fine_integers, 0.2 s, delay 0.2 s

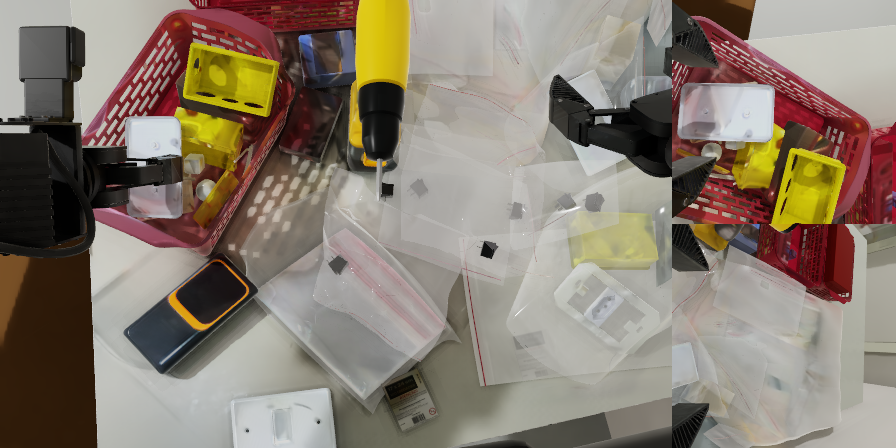R 475 -233 206, 80 11 -59, 14 -99 0, 108. L 466 251 109, 42 -15 -90, -16 -98 9, 81. Camera 147 73 846, 30 -4 -95, -12 -99 0
47521,-23253,20570,-27407,-1991,-13898,10800,46605,25123,10914,29383,-2079,6600,8067

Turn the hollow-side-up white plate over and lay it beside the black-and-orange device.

47521,-23253,20570,-27407,-1991,-13898,10800,48888,24101,5540,29462,-2124,6594,8028
